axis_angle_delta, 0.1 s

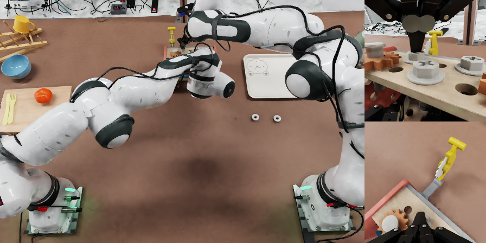R 633 10 163, 13 39 -91, 67 -71 -21, 0. L 604 6 83, 75 49 -44, 47 -87 -16, 32. Camera -188 -2 1049, 44 2 -90, -1 -100 -2

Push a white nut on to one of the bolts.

right position: 0.1 0.2 0.2; rotation: -0.40 0.68 0.61 2.3
left position: 0.0 0.0 -0.2; rotation: -0.86 -0.48 0.19 0.7; gripper: 0.0
